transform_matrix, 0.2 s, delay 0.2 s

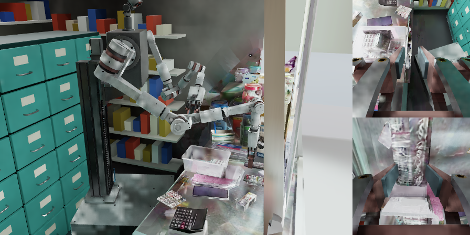R 687 -322 97, 2 7 -100, -34 -94 -7, 44. L 387 -79 231, -21 -64 -74, -95 31 0, 23. Base. Camera 385 -1649 811, -4 94 -34, 100 5 0
right matrix: 0.939 -0.342 0.020 0.687 -0.343 -0.937 0.070 -0.322 -0.005 -0.073 -0.997 0.097; gripper: 0.044
left matrix: -0.228 -0.951 -0.210 0.387 -0.705 0.310 -0.638 -0.079 0.671 0.003 -0.741 0.231; gripper: 0.023
base: 0.000 0.000 0.000

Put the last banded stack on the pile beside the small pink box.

right matrix: 0.937 -0.348 0.019 0.698 -0.349 -0.935 0.071 -0.334 -0.007 -0.073 -0.997 0.092; gripper: 0.037
left matrix: -0.227 -0.951 -0.210 0.387 -0.705 0.310 -0.638 -0.079 0.672 0.003 -0.741 0.231; gripper: 0.024
